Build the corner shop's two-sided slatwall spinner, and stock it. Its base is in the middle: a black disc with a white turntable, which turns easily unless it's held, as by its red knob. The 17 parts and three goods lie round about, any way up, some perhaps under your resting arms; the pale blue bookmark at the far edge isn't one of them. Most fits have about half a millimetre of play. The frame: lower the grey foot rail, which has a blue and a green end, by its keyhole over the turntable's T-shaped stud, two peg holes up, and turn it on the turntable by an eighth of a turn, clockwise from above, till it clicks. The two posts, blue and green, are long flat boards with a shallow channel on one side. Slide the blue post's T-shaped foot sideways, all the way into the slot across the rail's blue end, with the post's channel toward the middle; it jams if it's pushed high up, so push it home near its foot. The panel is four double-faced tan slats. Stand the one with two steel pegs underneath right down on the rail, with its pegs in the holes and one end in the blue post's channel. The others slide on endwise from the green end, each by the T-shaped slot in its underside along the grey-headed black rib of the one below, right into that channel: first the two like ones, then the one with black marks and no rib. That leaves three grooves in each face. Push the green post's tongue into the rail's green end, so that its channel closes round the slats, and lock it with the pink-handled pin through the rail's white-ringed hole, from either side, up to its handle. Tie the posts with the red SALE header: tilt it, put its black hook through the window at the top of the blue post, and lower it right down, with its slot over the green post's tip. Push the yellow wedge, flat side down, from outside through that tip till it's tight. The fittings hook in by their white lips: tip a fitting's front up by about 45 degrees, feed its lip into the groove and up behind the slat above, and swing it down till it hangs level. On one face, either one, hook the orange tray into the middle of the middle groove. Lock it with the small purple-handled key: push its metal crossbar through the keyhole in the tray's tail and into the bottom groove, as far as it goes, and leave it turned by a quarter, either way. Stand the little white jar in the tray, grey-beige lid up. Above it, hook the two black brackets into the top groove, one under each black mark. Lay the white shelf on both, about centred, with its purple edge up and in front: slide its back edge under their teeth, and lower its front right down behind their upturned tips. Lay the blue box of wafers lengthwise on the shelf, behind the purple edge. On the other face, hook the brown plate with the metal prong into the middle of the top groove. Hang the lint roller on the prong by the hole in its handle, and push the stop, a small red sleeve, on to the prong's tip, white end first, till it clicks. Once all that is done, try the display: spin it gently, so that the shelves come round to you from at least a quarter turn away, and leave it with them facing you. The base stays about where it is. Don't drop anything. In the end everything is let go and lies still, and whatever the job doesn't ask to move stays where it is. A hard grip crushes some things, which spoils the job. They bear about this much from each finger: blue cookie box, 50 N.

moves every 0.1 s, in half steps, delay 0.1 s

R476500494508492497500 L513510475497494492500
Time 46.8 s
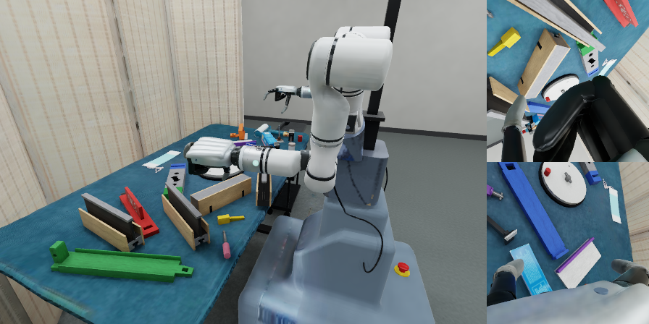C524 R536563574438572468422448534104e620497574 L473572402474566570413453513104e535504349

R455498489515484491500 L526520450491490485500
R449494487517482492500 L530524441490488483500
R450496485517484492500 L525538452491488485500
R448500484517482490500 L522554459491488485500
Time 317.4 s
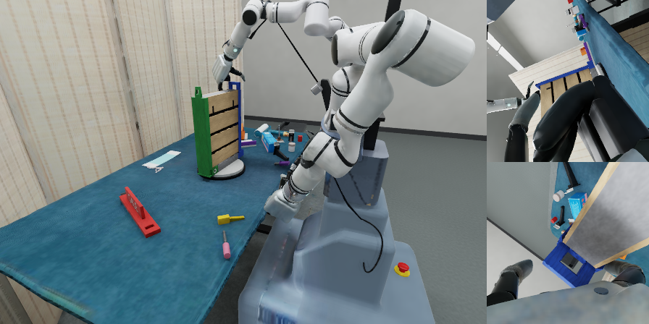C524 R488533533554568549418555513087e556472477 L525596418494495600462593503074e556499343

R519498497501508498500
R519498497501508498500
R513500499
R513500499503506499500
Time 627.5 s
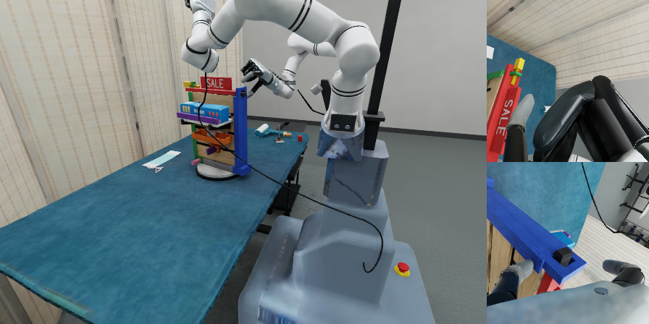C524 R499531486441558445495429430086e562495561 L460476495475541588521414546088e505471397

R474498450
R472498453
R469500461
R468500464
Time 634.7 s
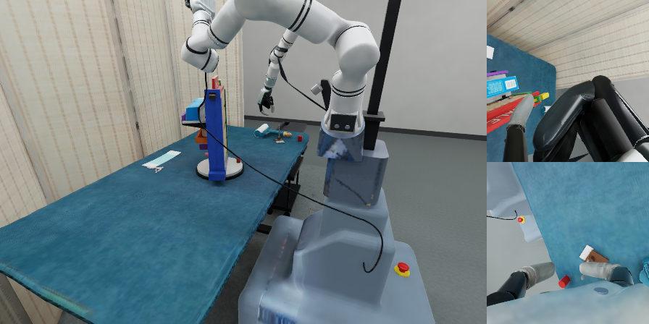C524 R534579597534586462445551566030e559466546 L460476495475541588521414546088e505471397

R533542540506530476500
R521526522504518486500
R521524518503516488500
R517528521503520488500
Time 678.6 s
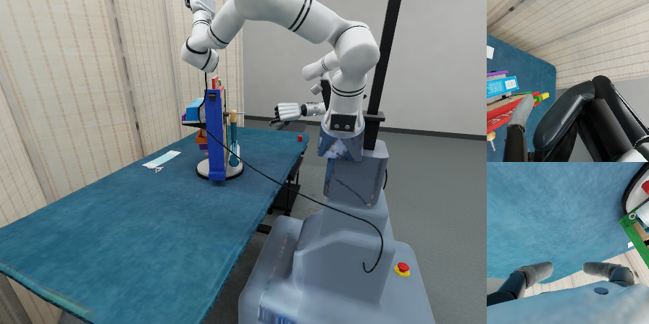C524 R535580543446574540423475441036e586520570 L460476495475541588521414546088e505471397

R542510555486518492505
R543512558486518492505
R541512561489518491500
R541512561489518491500e542470514
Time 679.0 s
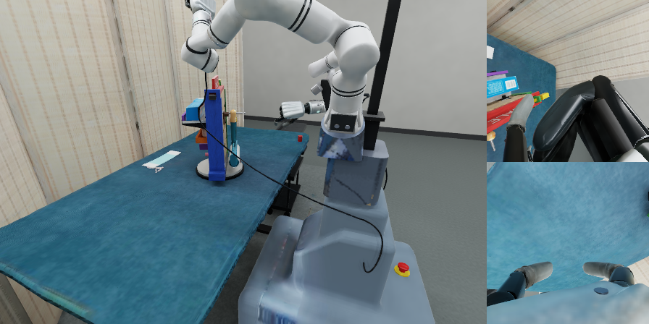C524 R544583553456582537415474454037e594516573 L460476495475541588521414546088e505471397

R543512562487520490500e545468513
R542512559487518490500
R542514559489518491500
R544516560490518489500
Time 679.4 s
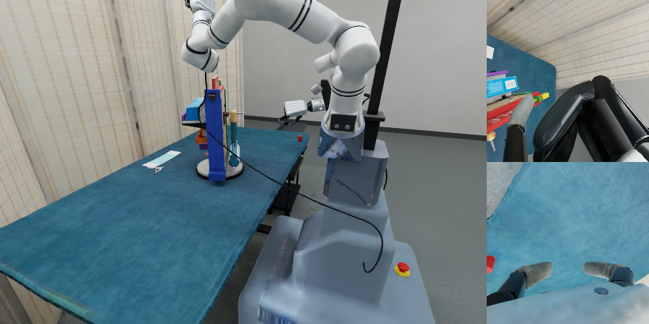C524 R552586565466588532408476469037e601511575 L460476495475541588521414546088e505471397

R543516558488518488500
R542518559487518490500
R544520560487518490500
R543518558490518489500
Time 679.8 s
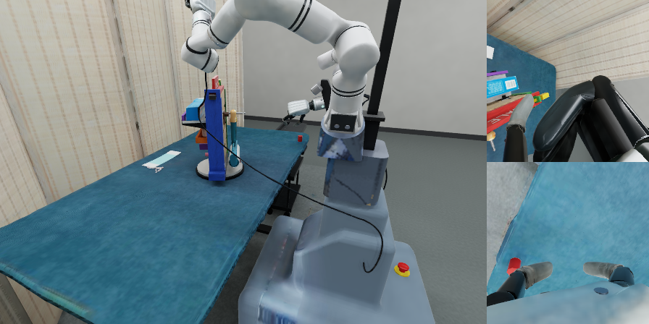C524 R560589576476594525403480484037e604507575 L460476495475541588521414546088e505471397

R541520557490518489500
R541524557487518490500
R540522554487518490500
R538524553488518488500
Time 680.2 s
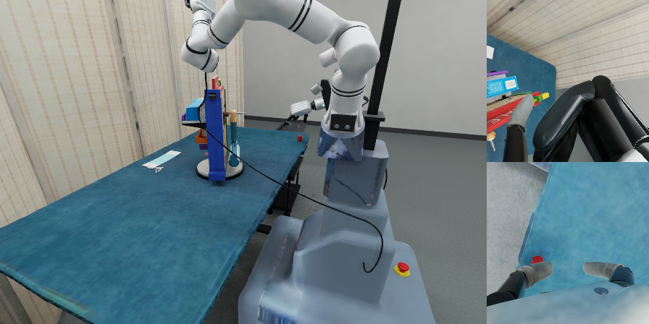C524 R569594587486598517401486499037e606504576 L460476495475541588521414546088e505471397

R537526551488516488500
R531522544491514492500
R520514528496510494500
R516514522496508494500
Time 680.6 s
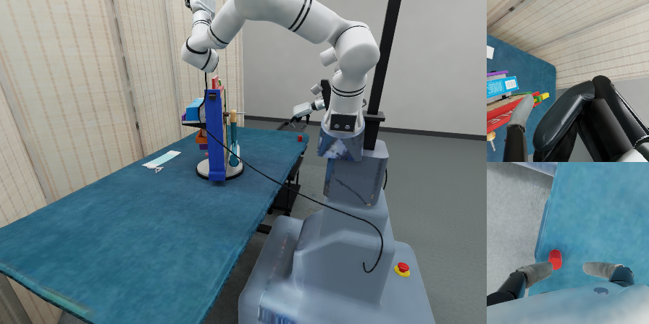C524 R575599596494599509401493511037e607503576 L460476495475541588521414546088e505471397

R514516519493508495500
R511516520493508495500
R508514512494506498500
R506512511497506497500
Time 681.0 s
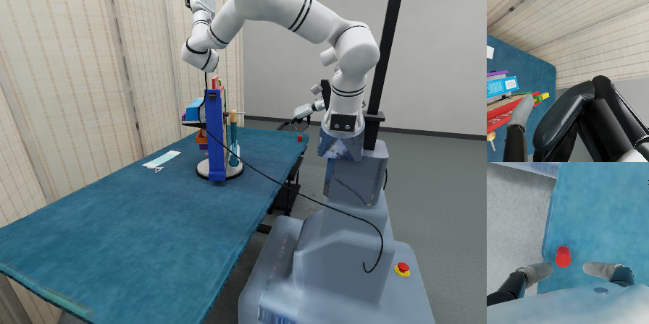C524 R578602599497600504401497517037e607503576 L460476495475541588521414546088e505471397

R507512509497506497500
R505510509496504498500
R503508508496504498500
R505508509496504498500
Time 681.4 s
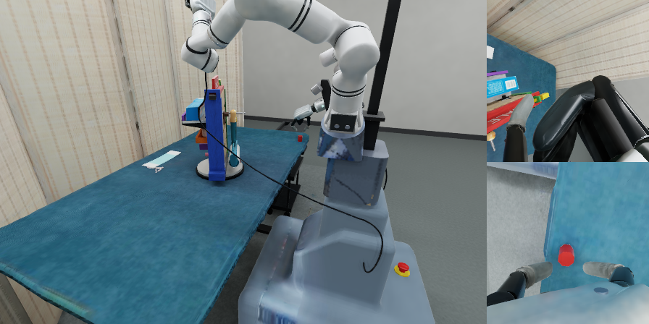C524 R579604601499600502402499520037e606504576 L460476495475541588521414546088e505471397

R501506507
R500502504
hold
hold
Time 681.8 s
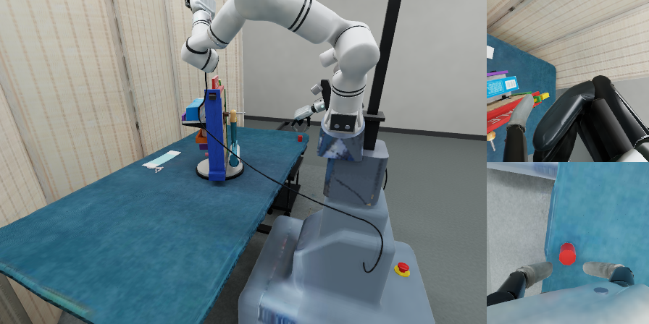C524 R580605602500600500402500521037e606505576 L460476495475541588521414546088e505471397

hold
R500518500
R500532500
R501534498
R500526500
R500522500
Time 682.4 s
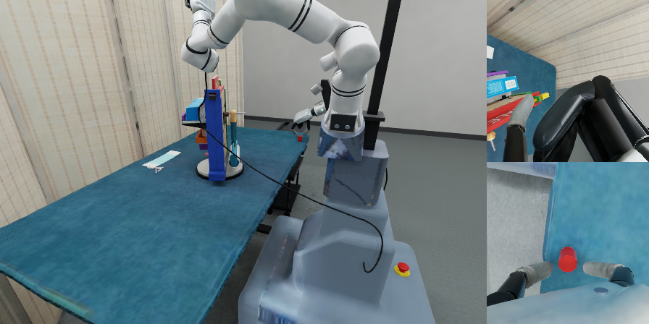C524 R580610602500600500402500521037e607509575 L460476495475541588521414546088e505471397

R500518500
R500516500
R500510500
R500510500
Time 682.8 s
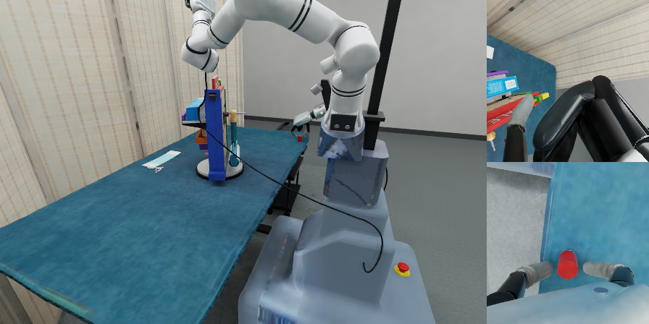C524 R580614602500600500402500521037e608513574 L460476495475541588521414546088e505471397

R499512502
R500514500
R500508500500500500460
R500502500500500500460
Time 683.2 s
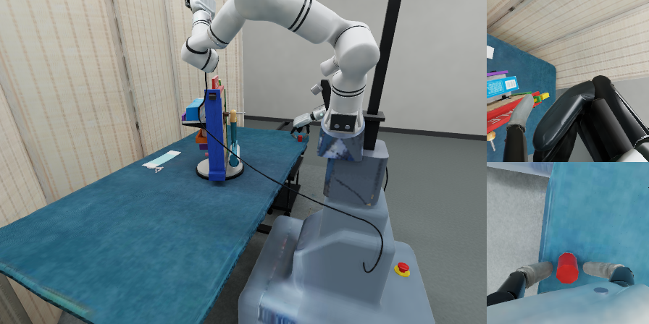C524 R580616602500600500402500521030e608515574 L460476495475541588521414546088e505471397

R500500500500502500483
R500500500500502500482
R500500500500500500482
hold
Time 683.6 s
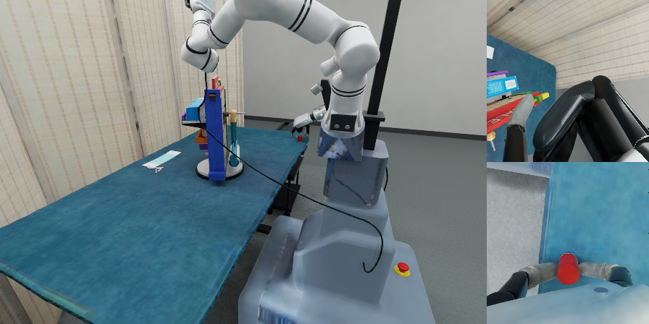C524 R580616602500600500403500522023e608515574 L460476495475541588521414546088e505471397

hold
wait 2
R500478500
R500456500
R496442505
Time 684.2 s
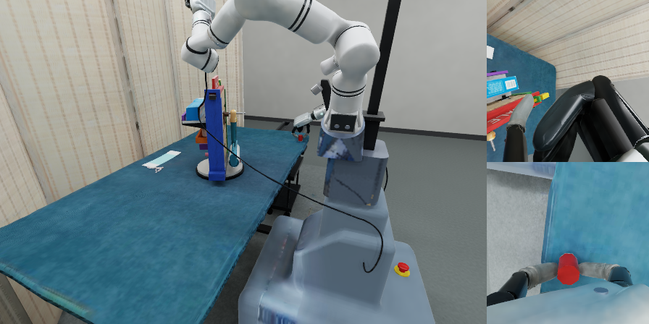C524 R580614602500600500403500522023e608512574 L460476495475541588521414546088e505471397

R497442503
R497466501
R497488501
hold
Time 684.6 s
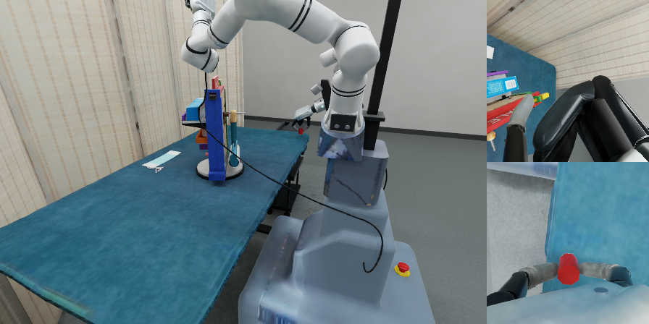C524 R580605602500600500403500522023e606504576 L460476495475541588521414546088e505471397

hold
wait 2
R482466475510490507490
R466432448520480515490
R454424430519476521490
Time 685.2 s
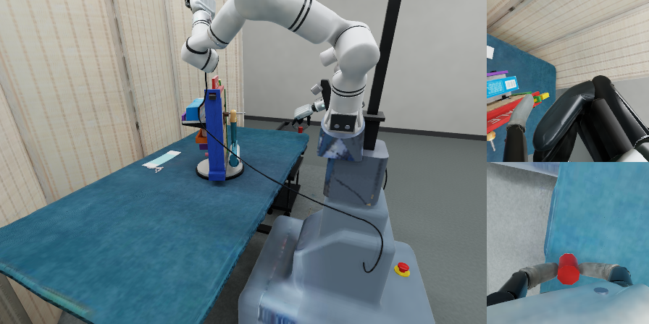C524 R578601599497600506401496516024e607503576 L460476495475541588521414546088e505471397

R454432426521478522490
R462450431516482518490
R465462439511486516490
R467466445512486514490
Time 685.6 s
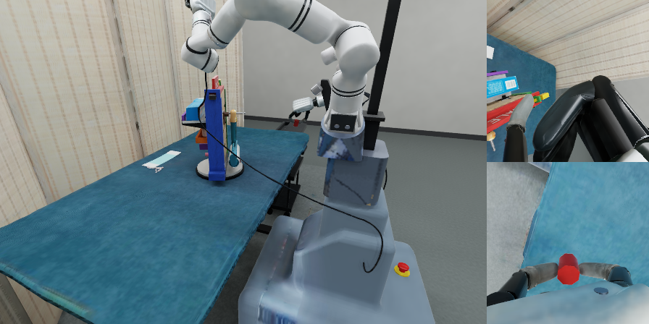C524 R569588585482596520402482498024e608502576 L460476495475541588521414546088e505471397

R482480466505492509490
R480482465505492509490
R472476453513488510490
R467472440512484514490e514514497
